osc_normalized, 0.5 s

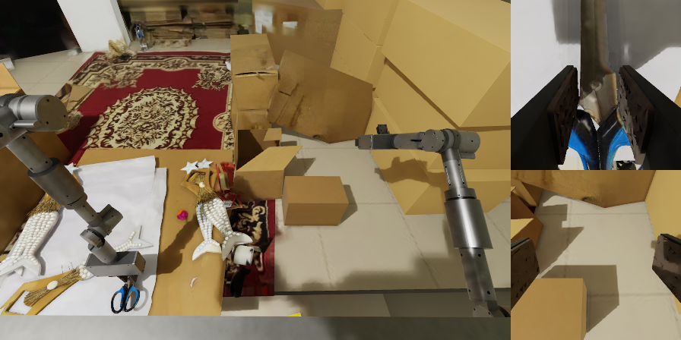R 736 -403 408, 76 1 -65, 3 -100 2, 78. L 395 438 60, 0 1 -100, 7 -100 -1, 25. Base. Camera 83 1 956, 68 -1 -73, 0 -100 1

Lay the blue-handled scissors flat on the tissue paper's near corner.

[0.000, 0.000, 0.000, 0.000, 0.000, 0.000, -1.00, -0.013, 0.098, -0.076, -0.009, 0.000, 0.004, 0.87, 0.000, 0.000, 0.000]
